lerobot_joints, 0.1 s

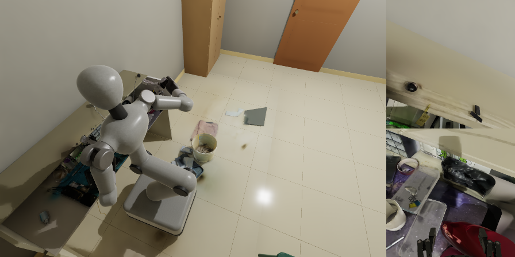R joints -55 43 60 -90 33 8 68, 257 -537 159, 71 38 -59, 48 -88 1, 69. L joints -2 14 54 -102 -35 -13 49, 437 8 131, 98 -10 -19, 0 -90 45, 15. Camera -610 515 1236, 24 -61 -75, -93 -36 0
{"right_j1.pos": -55.2, "right_j2.pos": 42.7, "right_j3.pos": 59.8, "right_j4.pos": -90.2, "right_j5.pos": 32.6, "right_j6.pos": 8.1, "right_j7.pos": 67.6, "right_grip.pos": 100, "left_j1.pos": -2.4, "left_j2.pos": 14.1, "left_j3.pos": 54.1, "left_j4.pos": -101.6, "left_j5.pos": -35.3, "left_j6.pos": -12.9, "left_j7.pos": 48.5, "left_grip.pos": 21}

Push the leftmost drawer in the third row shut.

{"right_j1.pos": -55.2, "right_j2.pos": 42.7, "right_j3.pos": 59.8, "right_j4.pos": -90.2, "right_j5.pos": 32.6, "right_j6.pos": 8.1, "right_j7.pos": 67.6, "right_grip.pos": 100, "left_j1.pos": -1.8, "left_j2.pos": 14.5, "left_j3.pos": 54.5, "left_j4.pos": -102.4, "left_j5.pos": -34.7, "left_j6.pos": -13.0, "left_j7.pos": 48.9, "left_grip.pos": 23}
